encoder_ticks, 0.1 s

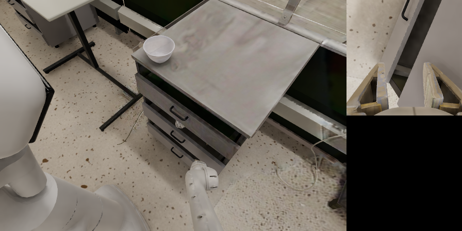R joints -34 52 55 104 -57 27 -74, 483 -150 -402, 33 33 -88, 76 46 46, 56. Camera 199 -277 577, 36 38 -85, 72 -69 0
1661,2636,2675,3226,1399,2355,1203,56

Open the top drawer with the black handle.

1657,2630,2679,3234,1398,2355,1206,55
